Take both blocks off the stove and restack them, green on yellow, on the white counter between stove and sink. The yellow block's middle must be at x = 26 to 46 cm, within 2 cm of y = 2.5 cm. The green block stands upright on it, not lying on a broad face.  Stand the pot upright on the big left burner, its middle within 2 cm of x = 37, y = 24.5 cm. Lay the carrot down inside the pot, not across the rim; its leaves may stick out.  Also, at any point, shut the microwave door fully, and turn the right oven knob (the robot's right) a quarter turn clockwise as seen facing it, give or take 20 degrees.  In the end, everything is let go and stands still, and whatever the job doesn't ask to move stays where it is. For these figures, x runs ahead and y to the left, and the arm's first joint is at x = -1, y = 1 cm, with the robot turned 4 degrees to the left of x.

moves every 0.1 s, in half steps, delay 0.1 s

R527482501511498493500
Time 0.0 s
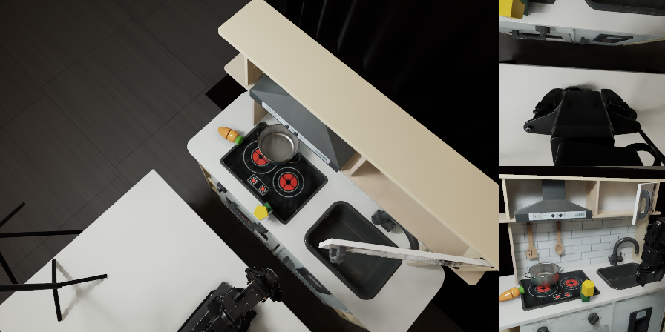C572 R508715248513599505425506566051

R550464501519494486500
R584442497530500479500
R604430494535500476500
R615426487537504475500
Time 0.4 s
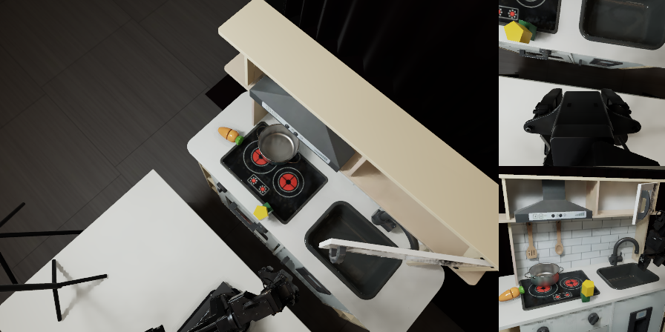C572 R520705250523594524420504560051

R615428487537500477500
R615430489535498478500
R615430489535498478500
R609434497535498478500
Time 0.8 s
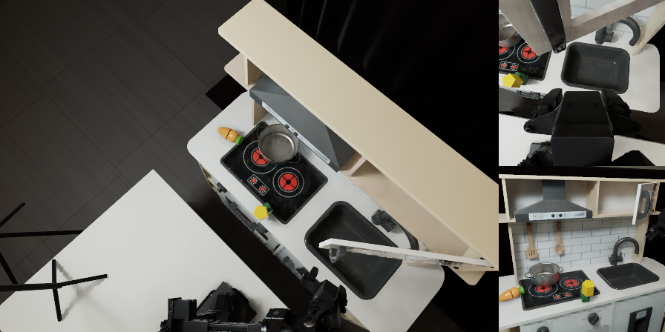C572 R542689250538577551419502558051

R607440504533498478500
R574466542521500486500
R546492577509504495500
R521496598505502496500
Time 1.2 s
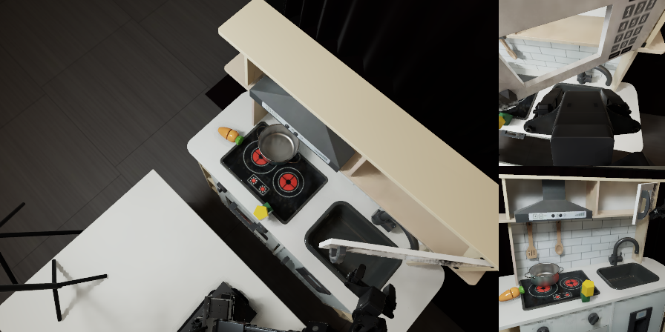C572 R562678253550559563421501562051

R512496603503502495500
R513500600501504498500
R518502597499504498500
R527504592498506501500
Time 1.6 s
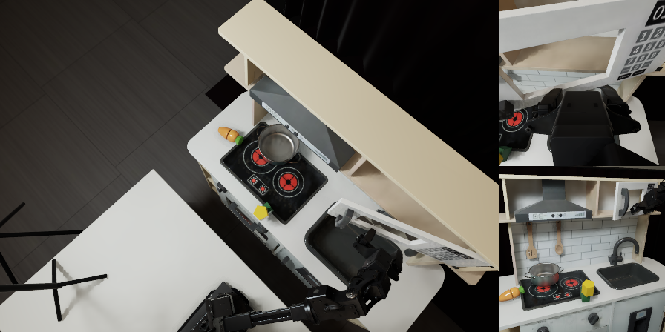C572 R567677269558555560428501569051

R533506588498508501500
R525510568496500501500
R515514548495494504500
R509512526495496504500
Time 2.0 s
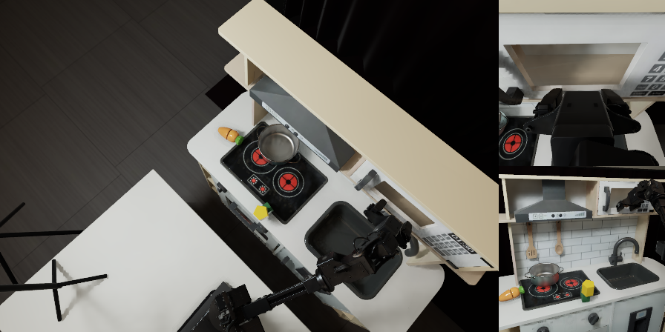C572 R574676282562554557431501573051

R506514521495496505500
R489518497494498508500
R472524473490500509500
R433532467485498513500
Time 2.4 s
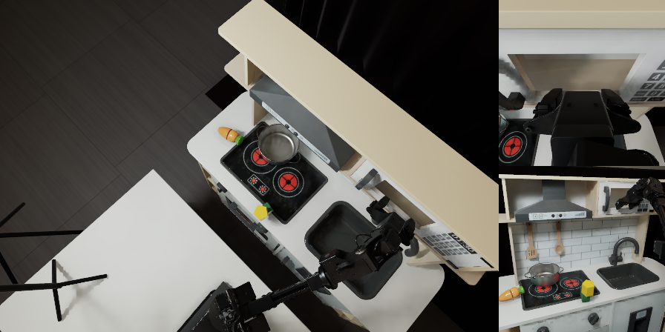C572 R574676282561555557431501573051

R403532465483496513500
R395536481483496513500
R398540499486498510500
R422538511488494510500
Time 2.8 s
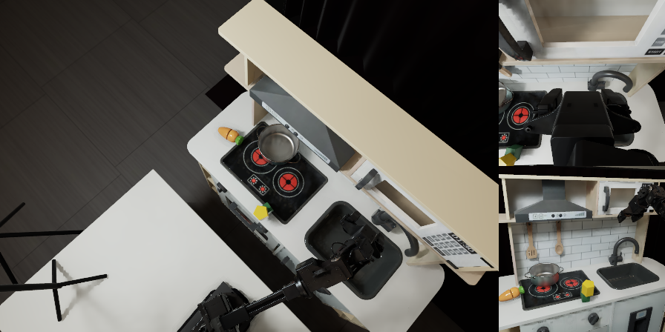C572 R560687277554568549432501574051

R447524511491494505500
R474508503
R485500500
R491498498
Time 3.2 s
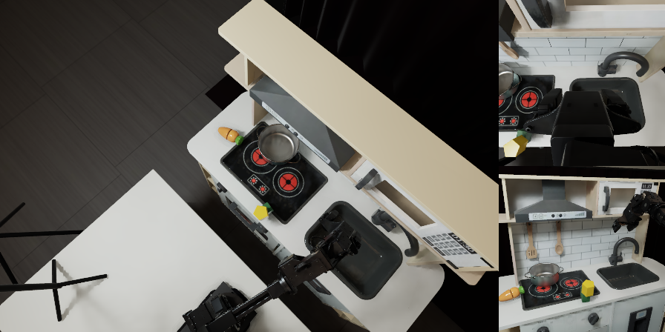C572 R552692278550573546431501573051

R493498498
R493496498
R491498498
R491498498
R491498498
R492498500
R492496500
R493498498
R493498498
R491498498
R493496498
R492496500
R491498498
R493498498
R492496500
R493496498
R491498498
R491498498
R493496498
R494498500
R491498498
R493496498
R494498500
R491498498
R469508507496494501500
R446520515494490502500
R413534522490482503500
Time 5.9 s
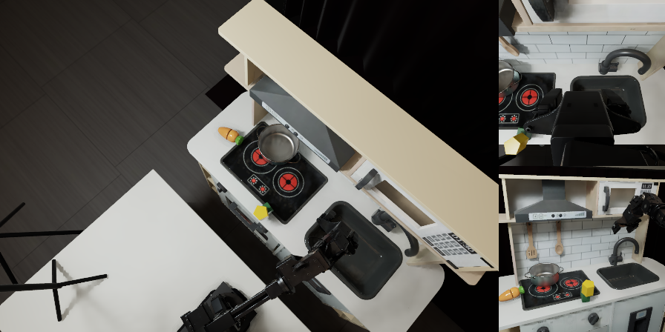C572 R551693278549574546431501572051

R389544527487478504500
R379546529487476504500
R380548531488472503500
R385556534487472504500
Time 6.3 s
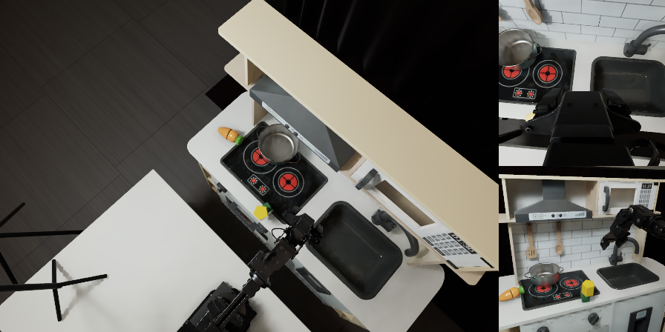C572 R531704284539581544423503564051

R389560535487472504500
R410564535487474504500
R430564534488478501500
R457548524490484501500
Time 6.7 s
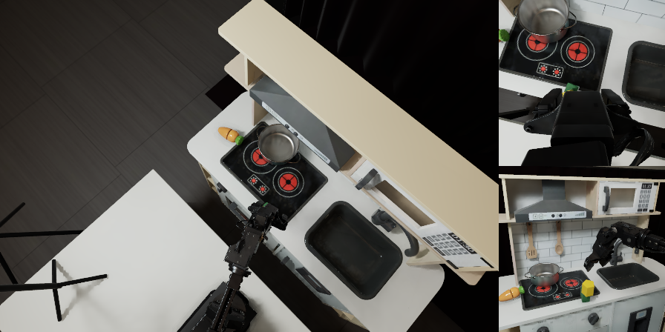C572 R512716291530585543415504552051

R469536517490488501500
R485518506496494499500
R495506497
R499502496
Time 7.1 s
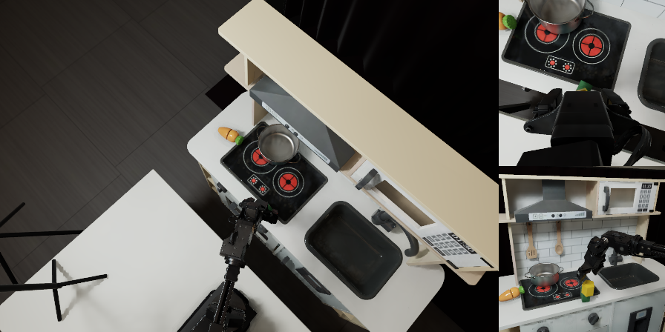C572 R508722295527587541412505548051

R497500497
R496500495
R497502497
R497500497
R496500495
R497502497
R497500497
R497500497
R497502497
R497500497
R496500495
R497500497
R499502496
R499502496
R497500497
R497502497
R499500496
R497500497
R497500497
R497500497
R497500497
R497500497
R499502496
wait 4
R502510499500502500500
R504518499
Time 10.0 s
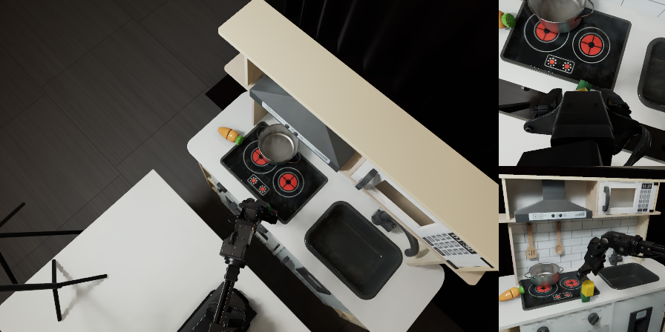C572 R508722294527587541412505548051

R504532499
R506542500500502500500
R508540498
R506534498
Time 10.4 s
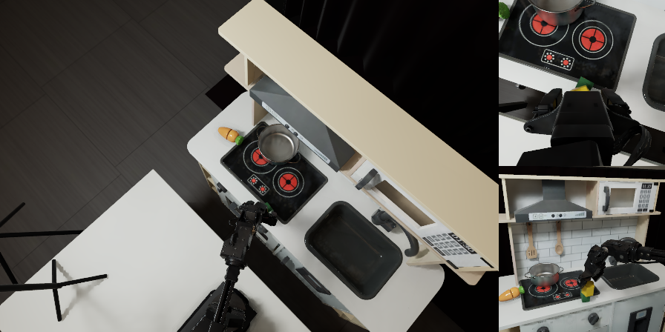C572 R508728294527587541412506546051

R504526499
R504518499
R499506502
R497502503501500502500
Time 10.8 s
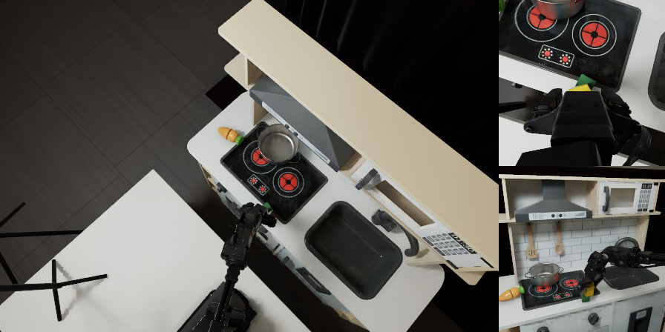C572 R508733294527587541412506546051

hold
hold
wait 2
R501502502500500500477
R501500502500500500477
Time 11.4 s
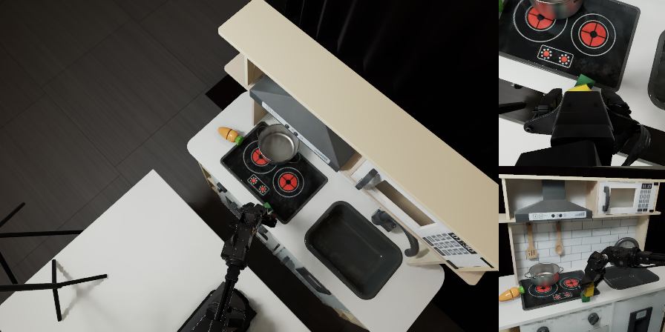C572 R508733294527587541412506547046

R501500502500500500487
R501500502500500500491
R501500502500500500491
R501500502500500500491
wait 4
R512484497
R520466490499502502490
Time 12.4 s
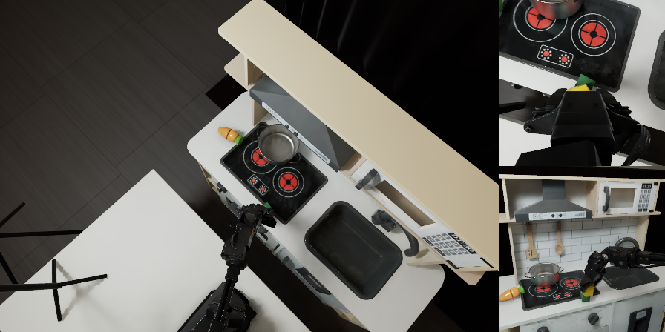C572 R508733294527587541412506547038

R554478479494504508490
R587496468491504511490
R603514459489510511490
R600520458491510511490
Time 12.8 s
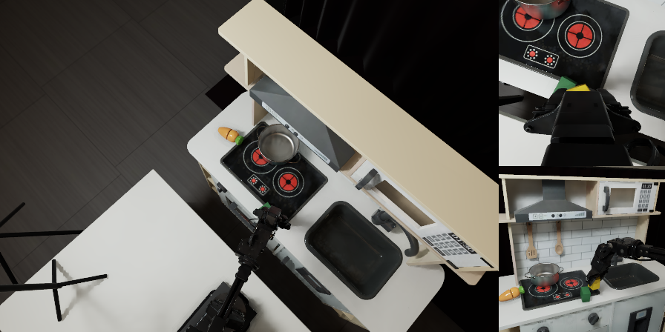C572 R519731290522590537410504543038

R579534464492510510490
R561544473494508508490
R531542485497504505490
R512538492
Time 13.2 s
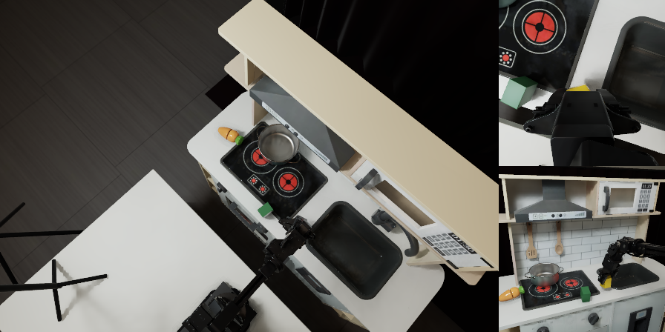C572 R533738285518593531411502546038

R501526498
R499518498
R499506498
R496498501
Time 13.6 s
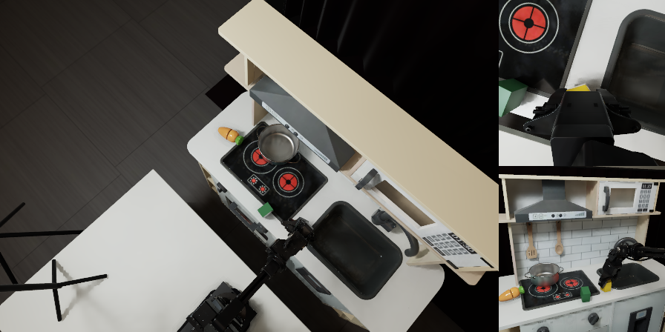C572 R534742284518593531412501547038

hold
hold
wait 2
R499498498499500498515
R499498498499498498515
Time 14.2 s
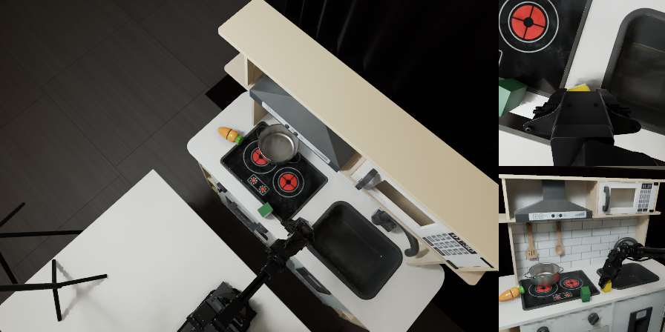C572 R533742284518593531412501547039

R500500500500498500510
hold
hold
hold
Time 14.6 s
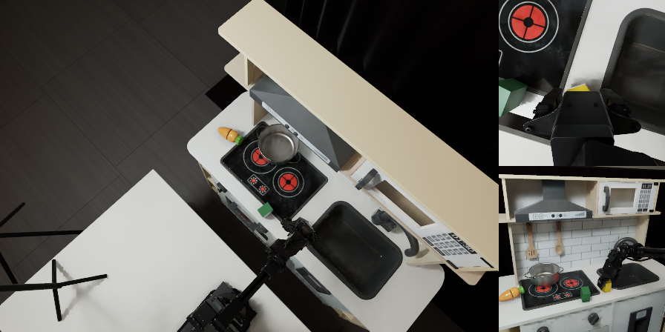C572 R533742284518593531412501547050

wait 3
R501482498
R501464498
R488442508501506498500
R476424517505512495500
R442452537512528490500
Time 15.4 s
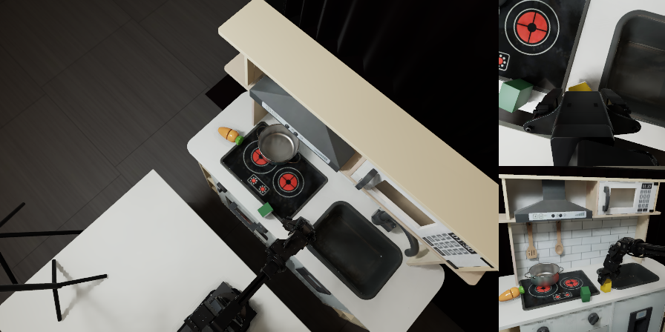C572 R533738284517594530413500550050

R412484556517542487500
R404500558515530486500
R412506549509522489500
R435502537507514494500
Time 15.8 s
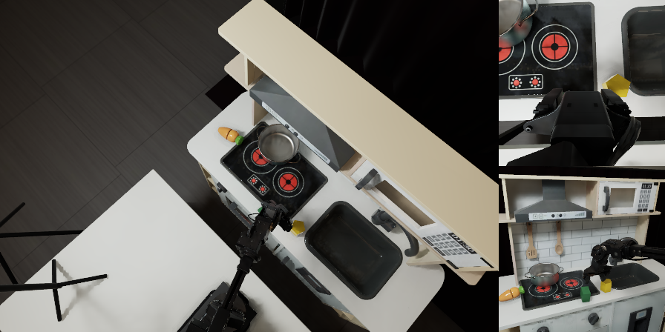C572 R519732293534589530435500576050

R455500525503506497500
R480500512
R494502502499500498500
hold
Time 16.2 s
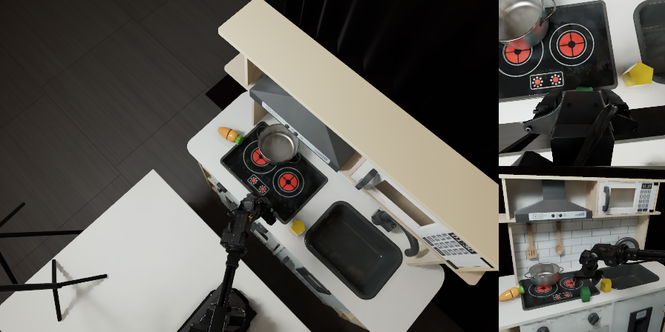C572 R511732298538587531439498579050

hold
hold
hold
hold
R501510502
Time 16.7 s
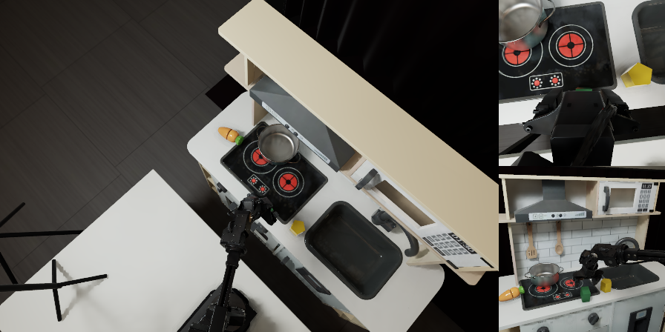C572 R512732298538587531440498580050

R501522502
R498536501
R496548501
R496544501
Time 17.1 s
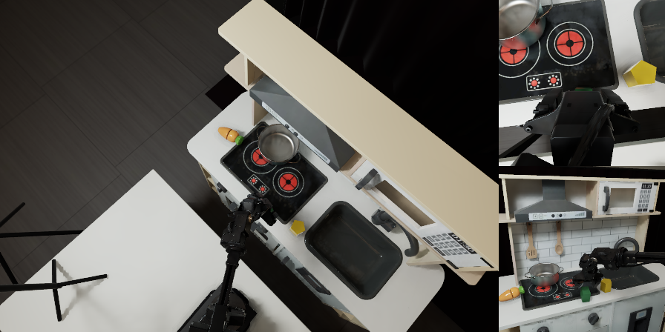C572 R512736298539587531440498580050

R496538499496498501500
R496526501
R498520501
R502512499
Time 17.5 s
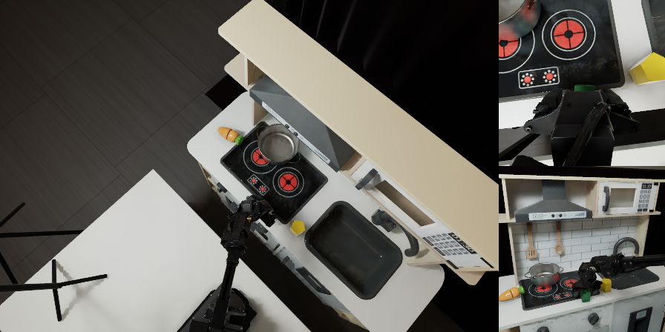C572 R511742298539587530440499580050

R503504497
R504502499
R504504499
R501504498
hold
R502504499
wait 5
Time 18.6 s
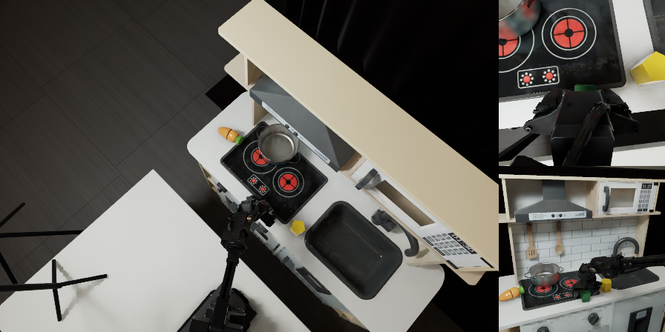C572 R511742298539587530440499580050

hold
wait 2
R500500500500502500467
R500500500500500500467
R499500498500500500479
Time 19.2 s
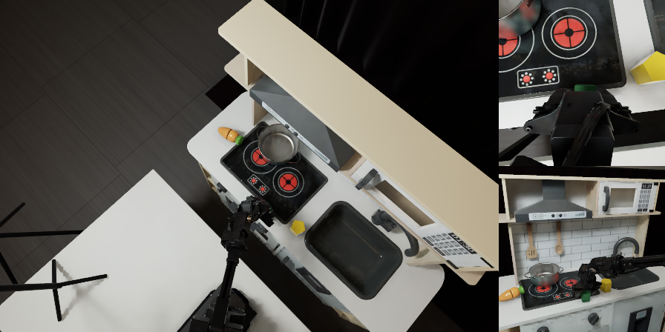C572 R511742298538587530440499580038

R500500500500500500492
R500500500500500500492
R500500500500500500492
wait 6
R503482497
R507464496501502502490
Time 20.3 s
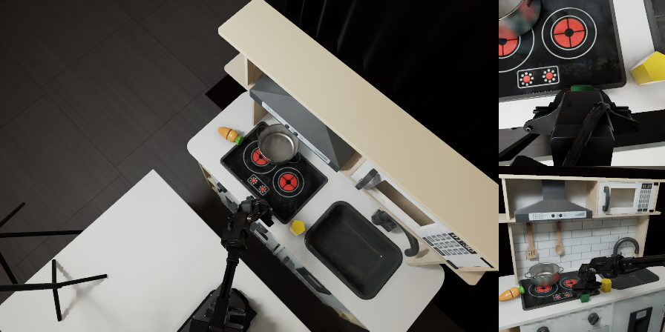C572 R511742298538587530440499580026

R525444485499504504490
R547428475499504504490
R572440461498506507490
R584462452492506510490
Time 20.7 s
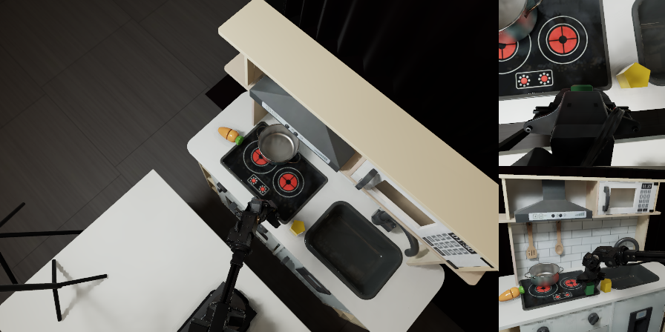C572 R514736295535590527437501578026

R586476449492510510490
R578484453494510510490
R553506467496508507490
R531522483497506505490
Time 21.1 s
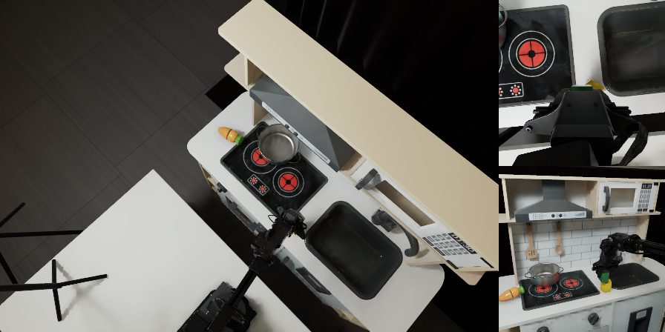C572 R531731286530593522438501579026

R511520493
R505512496
R499504498
R496498501502500499490
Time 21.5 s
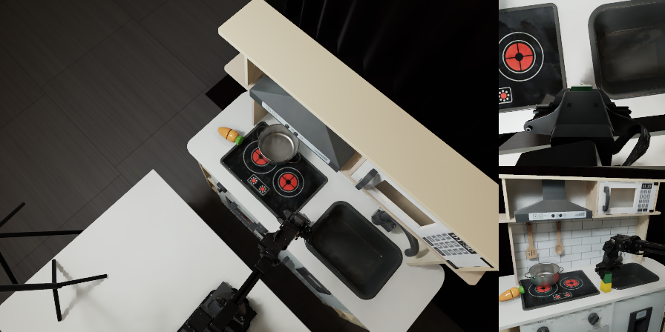C572 R533733285529594521439501580026

hold
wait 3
R500500500500500500527
R500500500500500500527
R500498500500500500518
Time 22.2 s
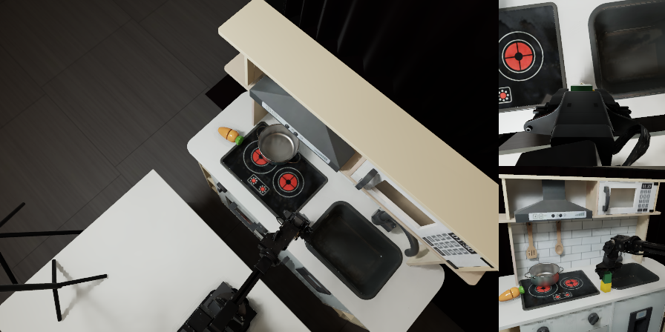C572 R533734285529594521439501579034

hold
hold
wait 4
R500476500
R498456501
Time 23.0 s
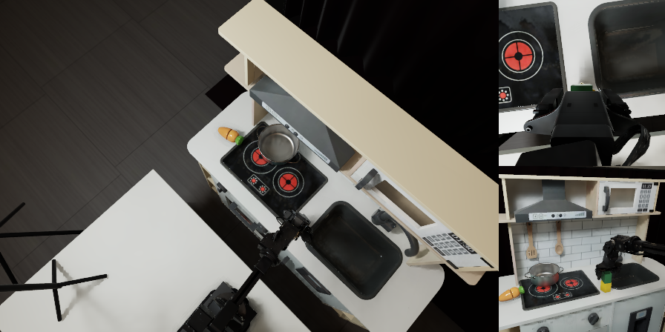C572 R533733285528594520439501580050

R489436513504490499500
R480424526505480496500
R465458553507460494500
R447498579509440493500
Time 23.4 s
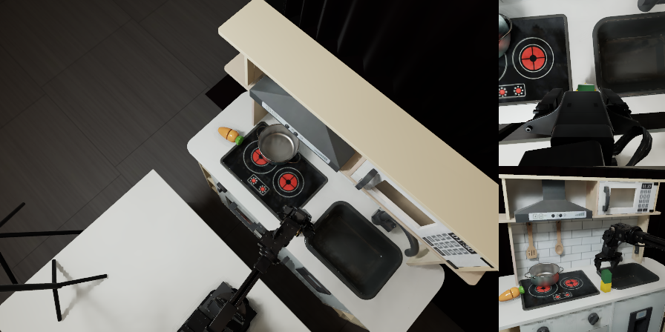C572 R531723288527593524433501574050

R439514587507436494500
R439516587507436494500
R437516588507436494500
R437516586507438494500
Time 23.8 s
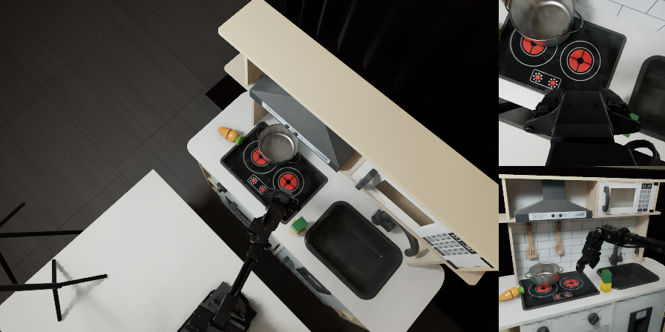C572 R520724303518590539407502537050

R439518585507436494500
R438518584507438494500
R438518584507438494500
R437520582505438495500
